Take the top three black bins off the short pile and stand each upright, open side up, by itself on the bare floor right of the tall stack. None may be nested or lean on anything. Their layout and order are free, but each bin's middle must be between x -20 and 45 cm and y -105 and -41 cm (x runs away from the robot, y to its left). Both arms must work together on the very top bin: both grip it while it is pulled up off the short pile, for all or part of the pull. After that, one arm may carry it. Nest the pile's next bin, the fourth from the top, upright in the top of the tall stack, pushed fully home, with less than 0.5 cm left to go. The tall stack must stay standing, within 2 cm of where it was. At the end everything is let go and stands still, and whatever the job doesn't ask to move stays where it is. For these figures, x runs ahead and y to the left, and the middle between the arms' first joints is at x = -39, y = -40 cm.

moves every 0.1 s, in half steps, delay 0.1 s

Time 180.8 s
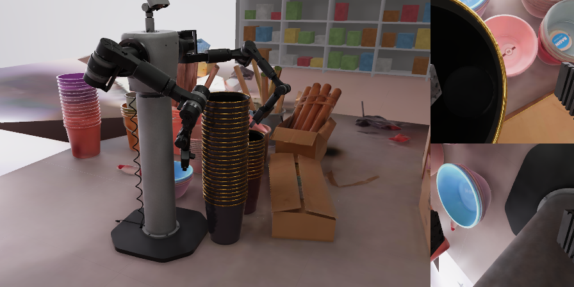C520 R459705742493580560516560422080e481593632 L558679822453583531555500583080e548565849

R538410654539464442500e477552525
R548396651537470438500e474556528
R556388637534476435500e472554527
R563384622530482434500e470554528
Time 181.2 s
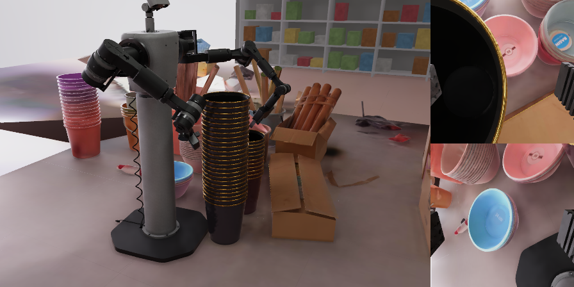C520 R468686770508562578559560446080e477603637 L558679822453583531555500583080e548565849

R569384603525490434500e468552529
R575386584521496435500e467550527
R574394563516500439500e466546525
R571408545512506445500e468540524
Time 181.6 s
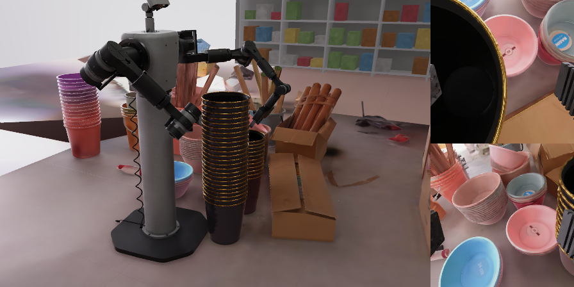C520 R486658792530535589589523461080e470614643 L558679822453583531555500583080e548565849

R566420531510510450500e470536523
R558434520506510457500e473532520
R546450511502510470500e478524516
R534464505501508478500e483518512
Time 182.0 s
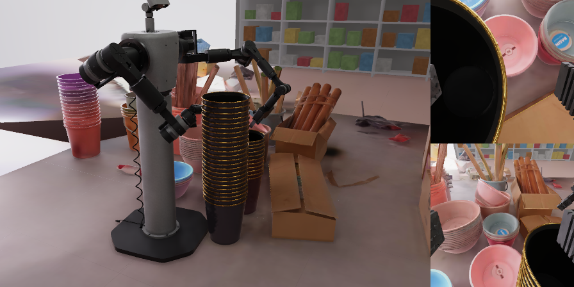C520 R497645796544520588590497456080e466620646 L558679822453583531555500583080e548565849

R518480504500504487500e490510508
R507494502e495504504
hold
hold
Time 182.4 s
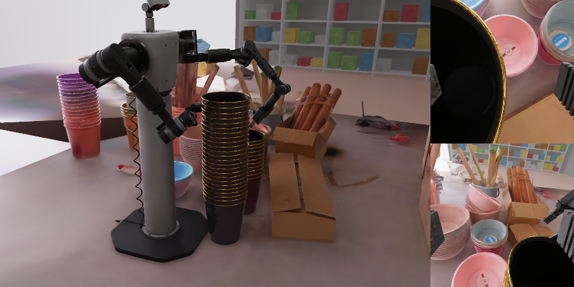C520 R501641797548516586588489453080e464622648 L558679822453583531555500583080e548565849

hold
hold
L503512501500500500460
L503524501500500500460
L501528502500500500468
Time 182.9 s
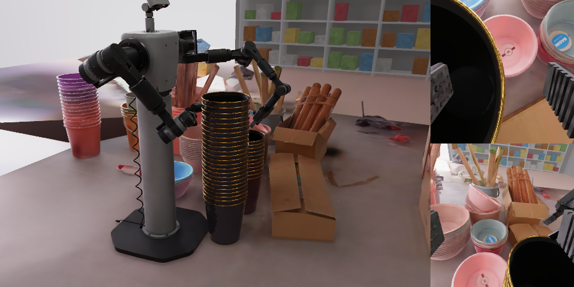C520 R501641797548516586588489453080e464622648 L559681822453583531555500584045e548566848

L499530504500502500486
L499528504501502502494
L499528503
L501530502
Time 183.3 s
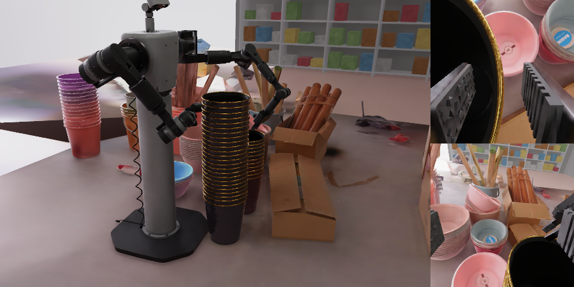C520 R501641797548516586588489453080e464622648 L559687823453582531556500583032e549570846

L501518502
L498506501500500500467
L500500500500500500468
L500500500500500500484
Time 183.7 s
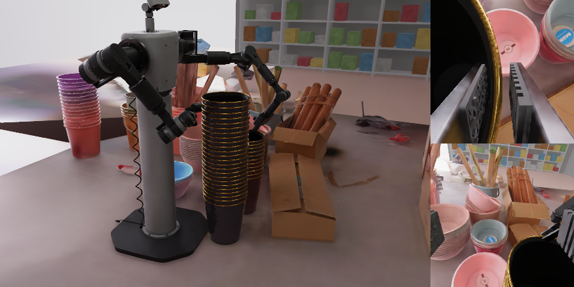C520 R501641797548516586588489453080e464622648 L559690823453582531555500583011e549572845

L500500500500500500493
L501500502500500500494
L500500500500500500494
L499488498
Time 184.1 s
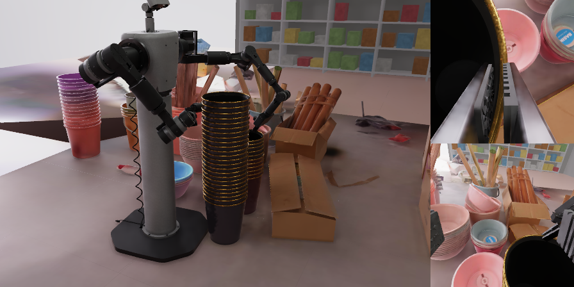C520 R501641797548516586588489453080e464622648 L559690823453583531555500584007e549571845

L501476496501500497494
L501472496
L502470495501500497494
L502472495
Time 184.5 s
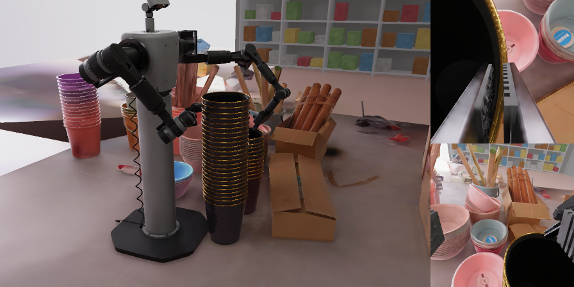C520 R501641797548516586588489453080e464622648 L559685822454583532556498583007e549568846

L502472493501500496494
L501478496
L499476496501500497494
L496474495503500497494
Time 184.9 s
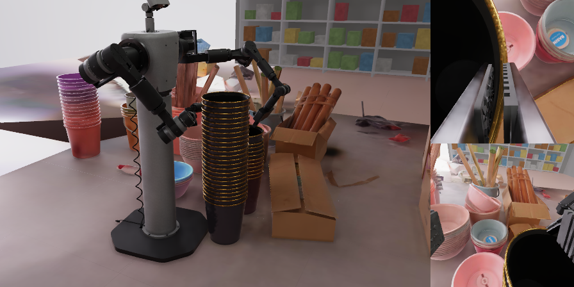C520 R501641797548516586588489453080e464622648 L559680821456583533556497583007e549565847

L496472495
L496472495503500497494
L496472495
L496472495501500496494
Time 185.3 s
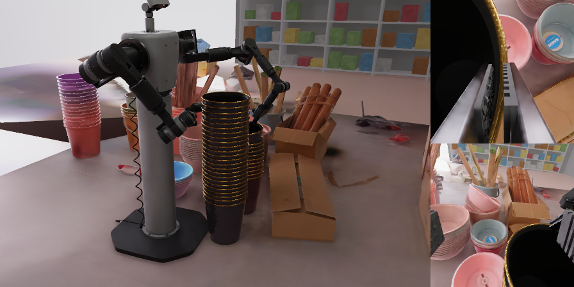C520 R501641797548516586588489453080e464622648 L557674820458584535556494583007e548560849

L496474495502498495494
L494472496
L494472494502500495494
L493474492502500495494
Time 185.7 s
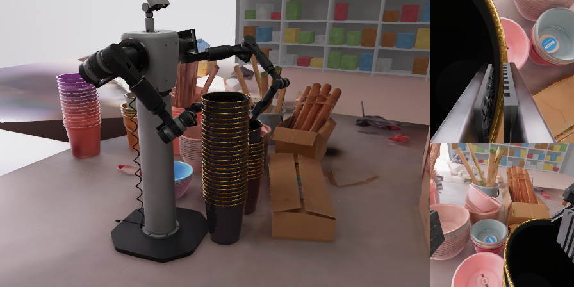C520 R501641797548516586588489453080e464622648 L556669820460584536555491583007e548556850

L493474492502500495494
L494472494
L494472494502500495494
L494472494502500495494
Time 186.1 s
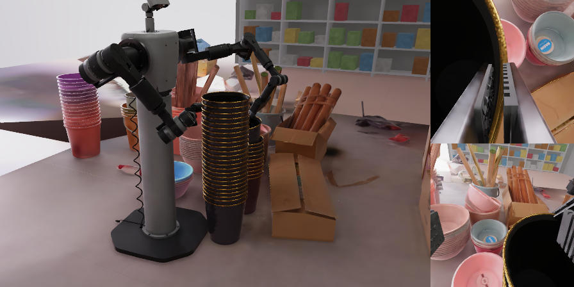C520 R501641797548516586588489453080e464622648 L554663818463585538555487583007e547552851

L494476494503500497494
L493478492502500495494
L490476491502500495494
L490474489502500495494
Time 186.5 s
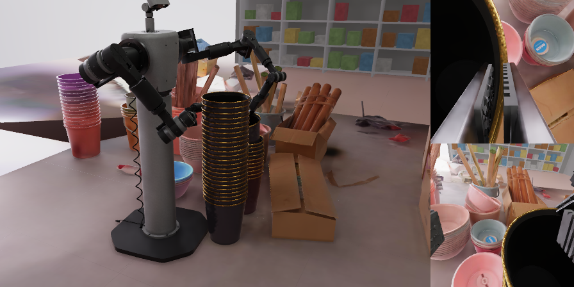C520 R501641797548516586588489453080e464622648 L552658817466585540554483582007e547549852

L490474491502500495494
L494482494
L493482492503500497494
L488478491504500494494
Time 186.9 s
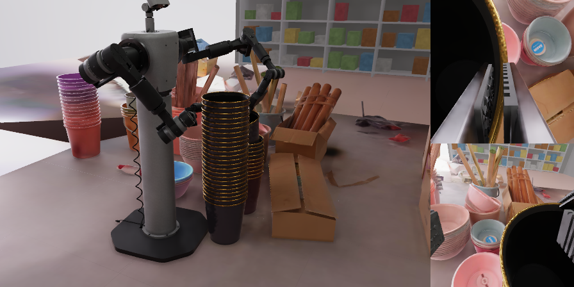C520 R501641797548516586588489453080e464622648 L551655816468585542554480582007e547546852

L488476491
L490474491502500495494
L494482494
L494480494
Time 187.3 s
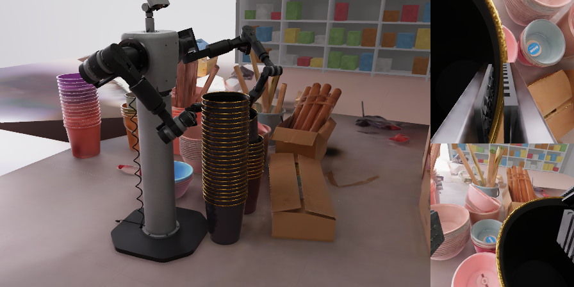C520 R501641797548516586588489453080e464622648 L548650814470585544553477581007e546543852

L494476494
L493472492
L493472492
L494474494
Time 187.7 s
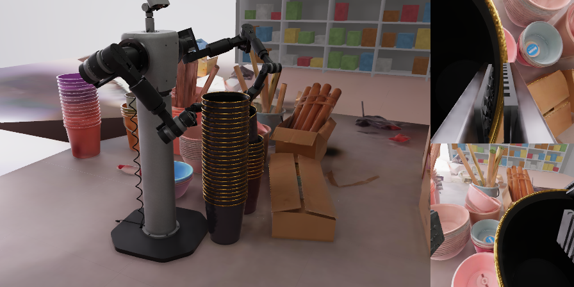C520 R501641797548516586588489453080e464622648 L546644813471585544553476581007e546540852

L494474494
L496484495
L499494498
hold
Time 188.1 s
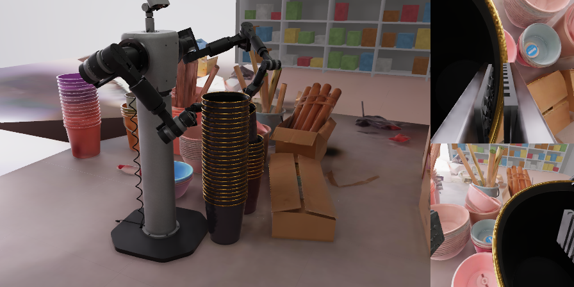C520 R501641797548516586588489453080e464622648 L545641812471585544554476581007e545538852

hold
hold
R504512501502502499460 L502506495
R507522502502502499460 L504512492
R508528504500502500473e497500510 L504514492
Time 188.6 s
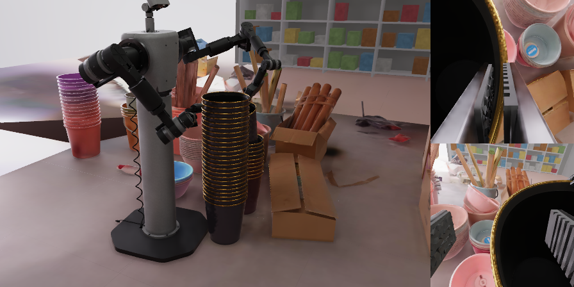C520 R502643797549515586587489452045e463623648 L546642812471585544553476581007e545538852

R508528504500502500490e504492511 L503514490
R506524504500500500495 L503512490
R506526504 L502506495
R508528504500502500500
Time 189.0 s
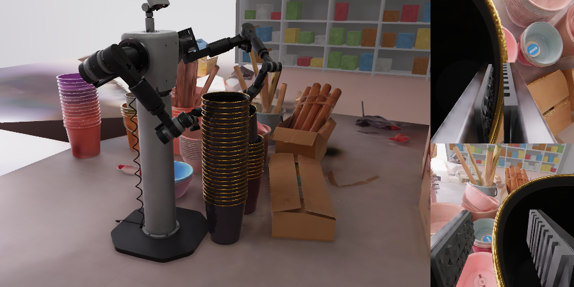C520 R503648798549515586587489452037e462624650 L546644810471585544553476581007e546539850

R508528504e502492516
R506528504502502499500e492504513
R506524504
R504516501501502502464
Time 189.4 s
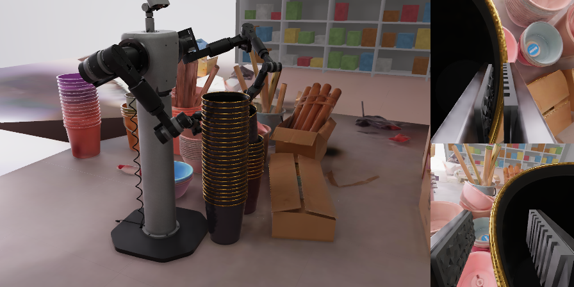C520 R504653799550513585586488451036e460625652 L546644810471585544553476581007e547539850

R502504499501502502464
R501498502500500500480
R500500500500500500481
R500500500501502502481
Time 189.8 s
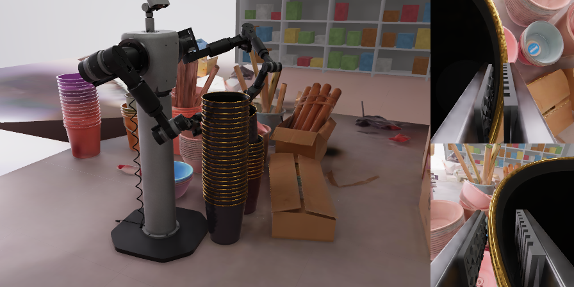C520 R505654799550514585586488451020e458627653 L546644810471585544554477581007e546539850

R497490499 L497490499
R497478497 L497480499501498502494
R495474498499500503490e533466492 L497476497e496500512
R497472497e540458494 L497476497498500501494e495500515
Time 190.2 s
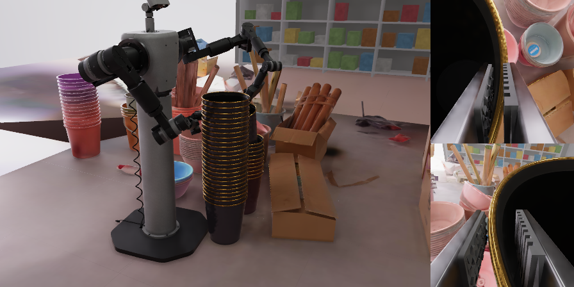C520 R504651799551514585586490450020e459625652 L546640809470585544555477581007e546539850

R497480499 L497488499
R497480497498500501490 L497486499
R497476497 L497478497498498501494
R497472497 L497476497
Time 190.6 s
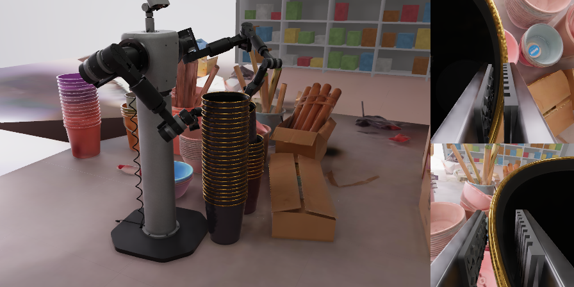C520 R503647798551516585586490450020e464620651 L545638809470585543555478581007e546538851

R496472495499498503490 L497476497498500501494
R494472496e523472494 L499474496
R497470497 L499474496499500503494
R495470498498500501490 L497474497
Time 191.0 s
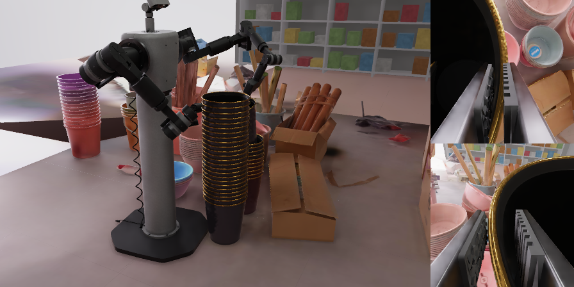C520 R502641797550517585587491451019e468616650 L544632808469585542555480581007e544536853

R495472498 L497476497
R495470498 L497476497
R495470498498498501490 L497476497e495500510
R497470497 L497474499498498501494e495502510
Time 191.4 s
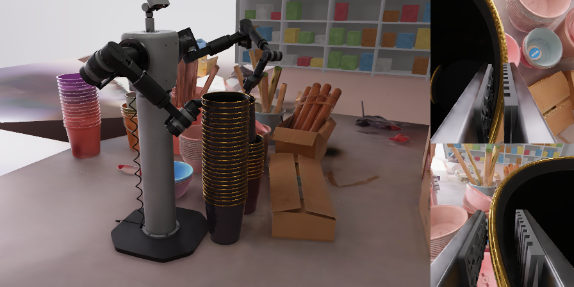C520 R501636797550518585587491451019e471611649 L544627807468585542555481581007e544534853

R497470497498498501490e510488492 L497476497
R497482499e502498493 L497486499
R500496500 L500496500
hold
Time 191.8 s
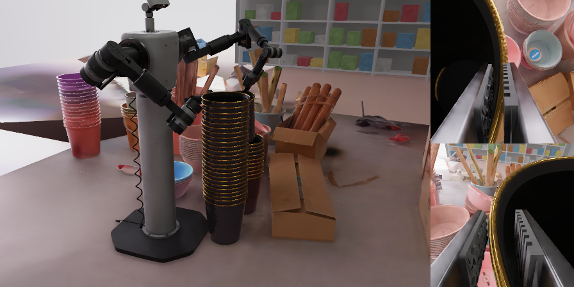C520 R500631797549520585587491452019e473608648 L543623807467585541555482581007e543533855

hold
R502486499 L503488501
R504476501 L504476501
R507470502 L506472500
R507470502 L507472502
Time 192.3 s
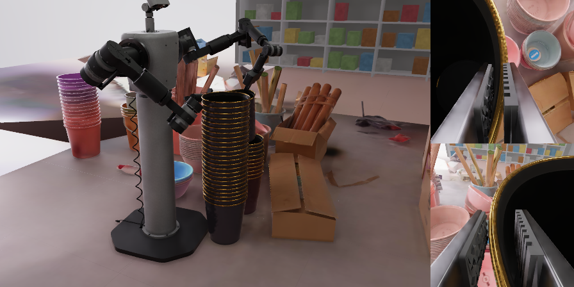C520 R501628797549520585587491452019e474607648 L543619807467585541555482581007e542532855

R503482501 L505482502
R500494500 L503494501
hold
hold
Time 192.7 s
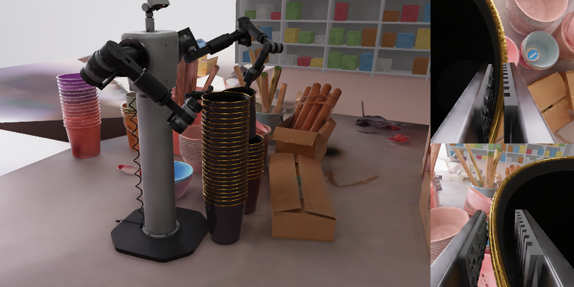C520 R502625797549520585587490452019e474608648 L544617808467585541555482582007e542530856

hold
R500498500502500499540
R501498502502500499540
R500502500500500500540
R500500500499500498529
R500500500499500498513
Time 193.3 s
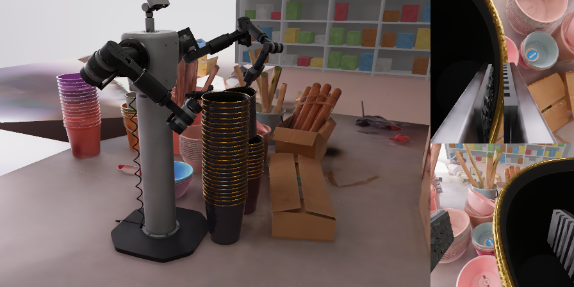C520 R502625797549519585587492452072e473608648 L544617808467585541554481582007e542530856

hold
hold
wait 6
R497494503500498500500e500502500
R486482509501492502500e493512498
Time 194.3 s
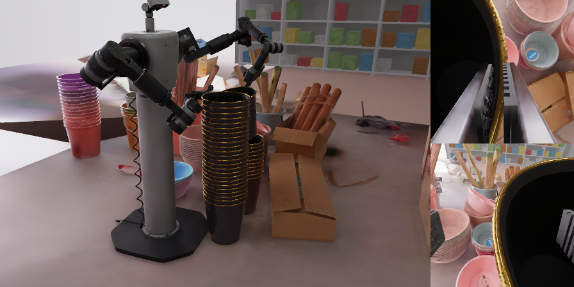C520 R502625797549519585587491452079e473609648 L544617808467585541554481582007e542530856

R478466514502488506500e485526499
R474454516506488504500e479532501
R477454513508488504500e479530501
R486468507506492504500e485522501
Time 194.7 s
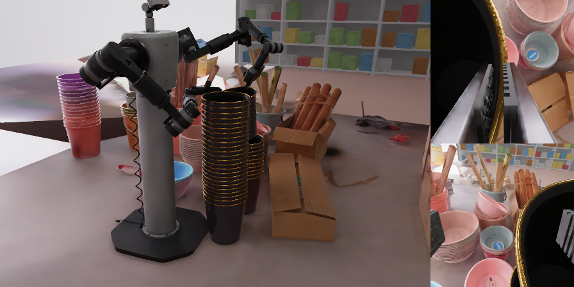C520 R497618800541518589591493460079e471613648 L544617808467585541554481582007e542530856

R496486501e494510500
hold
hold
hold
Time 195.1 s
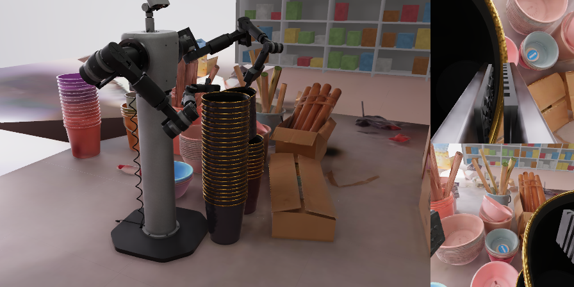C520 R496615800539517591592495462079e469615648 L544617808467585541554481582007e542530856

hold
R492504501501498502500e499500498
R467512503504490511500e501500491
R437524503507482525500e507496483
R413536499507476538500e510492475
R391544492504470547500e511490471
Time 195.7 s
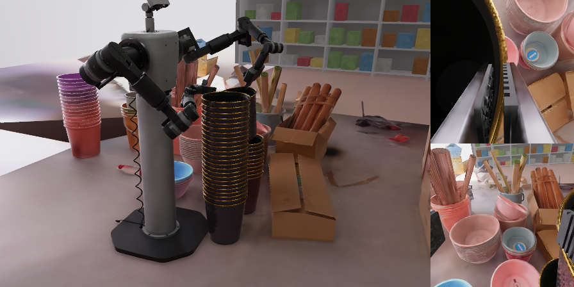C520 R483619801523518595595515474079e470615645 L544617808467585541554481582007e542530856

R380548479502468552500e513490466
R373550467499466558500e512488462
R374550452494466560500e513486459
R385544446489472559500e512486462
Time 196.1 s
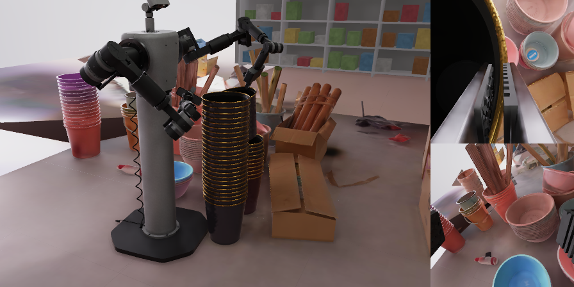C520 R459628796493521598586551495079e472613639 L544617808467585541554481582007e542530856

R397536443487476553500e509486467
R412528444487478547500e509488471
R439520454489484536500e506490476
R466512472494490519500e503494486
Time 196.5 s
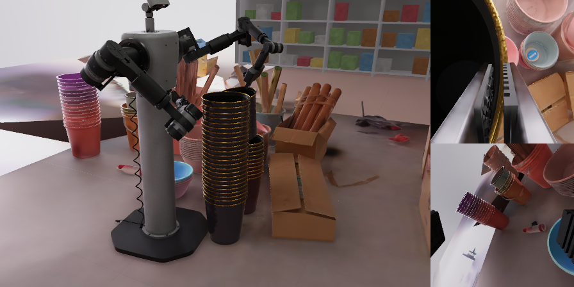C520 R436635784466521591557582503079e474610632 L544617808467585541554481582007e542530856

R487504488496496508500e502498495
hold
hold
hold
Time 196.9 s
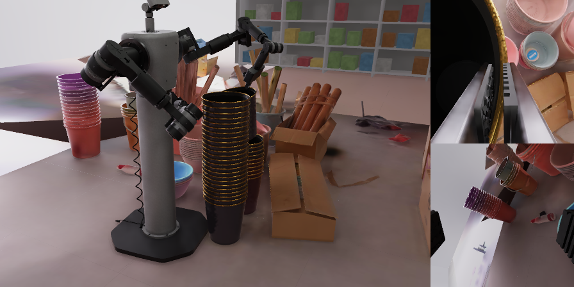C520 R434635782463521590554584502079e474610631 L544617808467585541554481582007e542530856

hold
hold
hold
R504512494496502501500e502498495
R517544477483510511500e509484484
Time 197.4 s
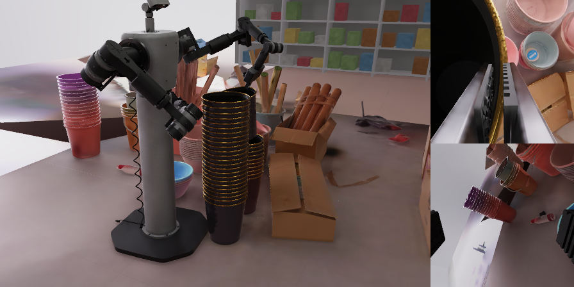C520 R434636782463522590554584502079e475608629 L544617808467585541554481582007e542530856

R536586447462522520500e520464467
R552626409447530525500e526444455
R567656368434540530500e530430442
R581668329427550528500e529418439
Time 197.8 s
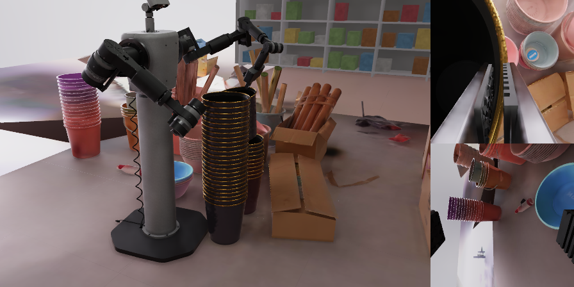C520 R446661764477549584531585458079e479599622 L544617808467585541554481582007e542530856

R588668284421556524500e526410436
R584648253425558521500e520410438
R575620240427558516500e513412442
R561586255435552508500e508424450
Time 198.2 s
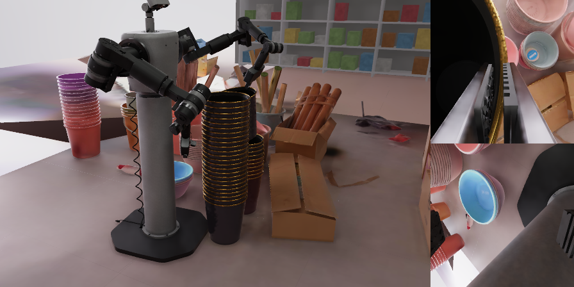C520 R461691722495583555494555417079e483584611 L544617808467585541554481582007e542530856

R541548307453540504500e504440464
R524522383473524501500e501464478
R510506456489508500500e501486491
R501500491
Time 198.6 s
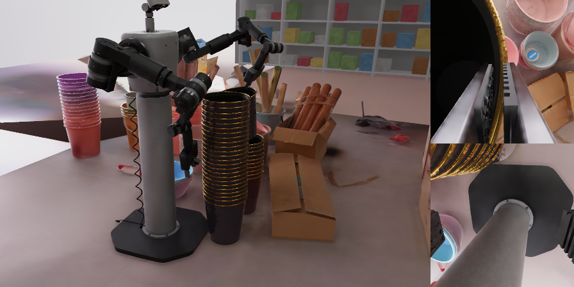C520 R469701687502596528469528409079e484573605 L544617808467585541554481582007e542530856

hold
hold
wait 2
R510502492497500499500e501494502
R537504468490504497500e504476505
